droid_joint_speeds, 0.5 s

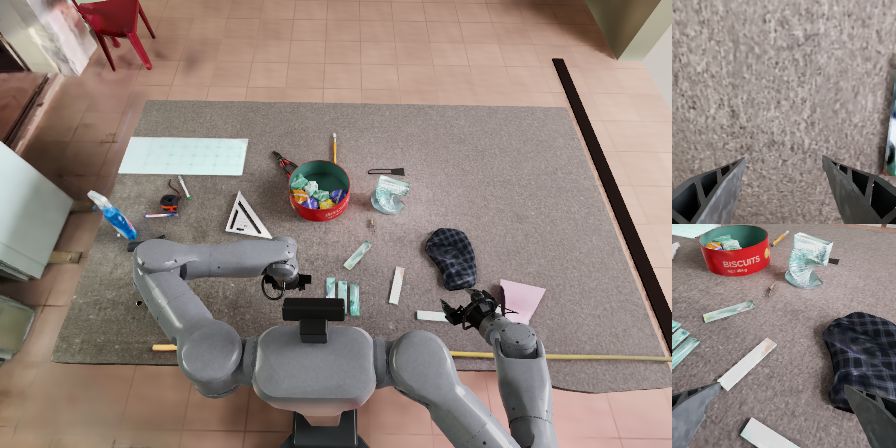R joints 6 49 -34 -120 50 8 35, 249 -389 207, 73 33 -59, 40 -92 -2, 82. L joints 10 -47 21 -112 -155 15 67, 301 108 86, 0 0 -100, 0 -100 0, 50. Camera -151 -35 1303, 50 0 -86, 1 -100 1

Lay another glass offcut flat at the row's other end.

[0.00, 0.00, 0.00, 0.00, 0.00, 0.00, 0.00, 0.01, -0.11, 0.45, 0.07, -0.12, 0.13, 0.32, -0.10, 0.39]
